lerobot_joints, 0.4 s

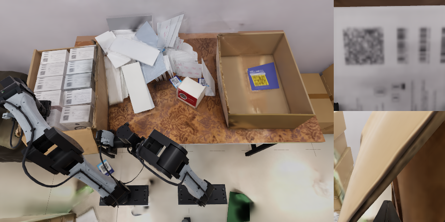R joints 54 125 52 60 -36 -9, 215 298 85, -1 98 -17, 100 2 3, 0. L joints 44 121 117 -76 -11 -52, 302 504 163, -1 27 -96, 99 11 3, 74. Camera 15 -30 881, 41 1 -91, -1 -100 -1
{"right_j1.pos": 54.4, "right_j2.pos": 124.5, "right_j3.pos": 51.9, "right_j4.pos": 60.3, "right_j5.pos": -35.7, "right_j6.pos": -8.8, "right_grip.pos": 0, "left_j1.pos": 43.6, "left_j2.pos": 121.0, "left_j3.pos": 117.5, "left_j4.pos": -75.7, "left_j5.pos": -11.2, "left_j6.pos": -52.0, "left_grip.pos": 75}

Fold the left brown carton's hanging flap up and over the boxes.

{"right_j1.pos": 54.4, "right_j2.pos": 124.5, "right_j3.pos": 51.9, "right_j4.pos": 60.3, "right_j5.pos": -35.6, "right_j6.pos": -8.8, "right_grip.pos": 0, "left_j1.pos": 43.5, "left_j2.pos": 121.1, "left_j3.pos": 117.5, "left_j4.pos": -75.9, "left_j5.pos": -11.6, "left_j6.pos": -52.3, "left_grip.pos": 39}
